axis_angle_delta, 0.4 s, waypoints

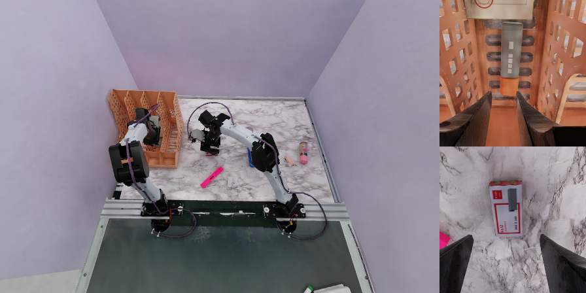R 319 60 60, -2 31 -95, 100 1 -2, 71. L 341 386 61, 36 3 -93, -1 -100 -4, 25. Camera -180 34 939, 50 -1 -86, 1 -100 2

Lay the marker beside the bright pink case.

right position: -0.2 0.9 0.7; rotation: 0.76 -0.38 0.54 2.8; gripper: 7.2
left position: -0.6 -0.3 -0.8; rotation: -0.60 0.72 -0.34 1.3; gripper: 2.6
